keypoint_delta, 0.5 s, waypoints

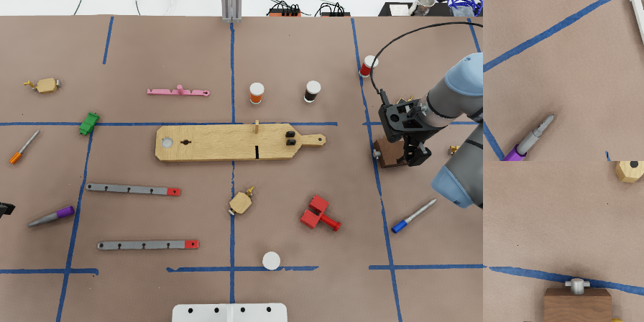R 412 748 327, 0 100 0, -15 0 99, 87. L -537 708 159, 11 99 11, -89 5 46, 46. Camera 813, 1 94 35, 100 -2 0

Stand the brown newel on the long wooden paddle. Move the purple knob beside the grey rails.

R499500500500501500500501500 L573537493567492524495499470
